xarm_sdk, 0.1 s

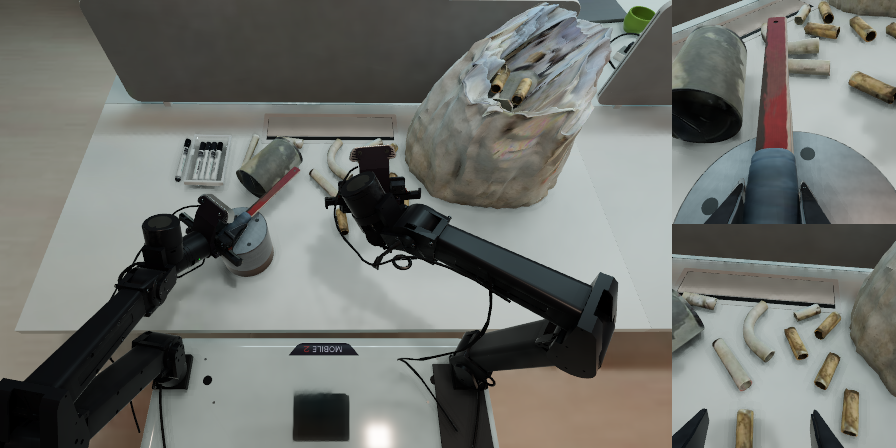R 313 -90 246, 88 6 -48, 8 -100 3, 49. L 280 182 134, 72 -56 -41, -63 -78 -3, 26. Camera -158 -18 879, 51 -1 -86, 0 -100 1
right.set_servo_cartesian([312.6, -89.7, 245.6, 176.7, -61.5, 7.3])
right.set_gripper_position(477)
left.set_servo_cartesian([279.7, 182.1, 133.7, -175.2, -65.6, -43.1])
left.set_gripper_position(250)

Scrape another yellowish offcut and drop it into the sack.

right.set_servo_cartesian([304.1, -67.9, 183.5, 178.9, -60.9, 6.9])
right.set_gripper_position(531)
left.set_servo_cartesian([272.9, 180.0, 123.0, -179.3, -63.6, -40.4])
left.set_gripper_position(0)
